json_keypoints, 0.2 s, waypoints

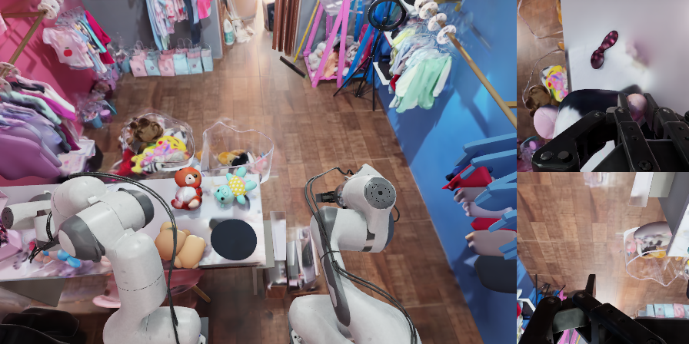R 345 -311 412, 48 0 -88, -1 100 0, 88. L 497 623 149, 50 -28 -82, -84 8 -54, 21. Camera -136 -31 1270, 57 -3 -82, -6 -100 0
{"right": {"points": [287.4, -311.2, 516.7, 345.7, -364.8, 411.8, 344.7, -257.2, 411.4]}, "left": {"points": [437.6, 656.1, 248.0, 480.1, 624.6, 138.4, 514.6, 621.1, 160.5]}}

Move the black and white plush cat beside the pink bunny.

{"left": {"points": [442.2, 662.2, 232.5, 496.2, 629.7, 129.9, 512.7, 627.8, 141.1]}}
